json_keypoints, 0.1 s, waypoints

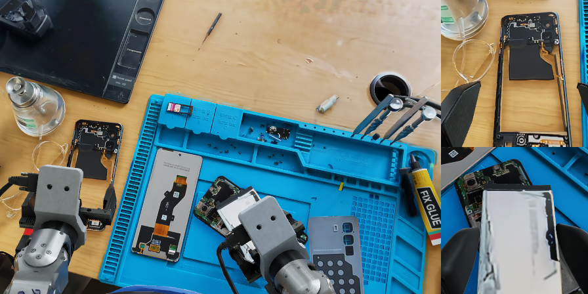R 190 -28 30, 53 49 -70, 68 -73 0, 63. L 191 221 44, 73 14 -67, 9 -99 -11, 82. Camera 89 -4 721, 28 6 -96, 20 -98 0
{"right": {"points": [126.8, -86.5, 113.6, 161.6, 2.4, 29.9, 218.4, -58.3, 30.3]}, "left": {"points": [103.7, 204.1, 124.9, 195.8, 171.1, 38.7, 186.2, 271.8, 50.0]}}

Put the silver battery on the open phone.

{"right": {"points": [125.0, -87.2, 112.1, 163.6, -1.6, 29.1, 212.5, -55.1, 28.2]}, "left": {"points": [103.6, 203.3, 124.8, 196.2, 168.5, 40.0, 187.3, 269.4, 49.9]}}
